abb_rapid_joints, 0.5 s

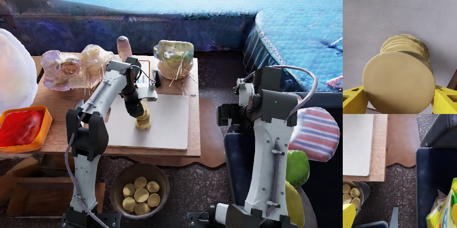R joints -13 77 97 -84 -5 -11, 272 -276 326, 45 -2 -89, -1 -100 2, 94. L joints -16 131 126 -80 8 58, 441 80 143, 6 -15 -99, -96 -27 -1, 59. Camera -85 -40 880, 56 -3 -83, -1 -100 3
T_ROB_R: MoveAbsJ [-12.8,76.7,97.2,-84.0,-4.5,-11.1], vmax, fine, tool0;
T_ROB_R: g_MoveTo 94.0;
T_ROB_L: MoveAbsJ [-16.0,130.6,125.9,-79.8,8.1,58.0], vmax, fine, tool0;
T_ROB_L: g_MoveTo 59.3;

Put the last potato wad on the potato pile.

T_ROB_L: MoveAbsJ [-17.1,131.3,125.9,-79.5,8.1,57.5], vmax, fine, tool0;
T_ROB_L: g_MoveTo 48.3;
